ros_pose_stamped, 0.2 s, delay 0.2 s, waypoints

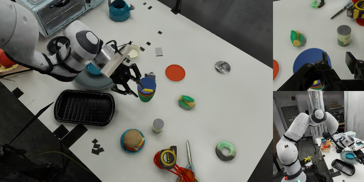R 585 -282 132, -12 -81 -58, -95 27 -18, 38. Camera 192 -431 929, 43 17 -88, 39 -92 1
pose: {position: {x: 0.5851, y: -0.2822, z: 0.1323}, orientation: {x: 0.502, y: -0.732, z: 0.339, w: 0.311}}
gripper: {position: 0.0378}

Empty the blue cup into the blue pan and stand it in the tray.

pose: {position: {x: 0.5957, y: -0.2929, z: 0.1160}, orientation: {x: 0.506, y: -0.735, z: 0.335, w: 0.302}}
gripper: {position: 0.0384}
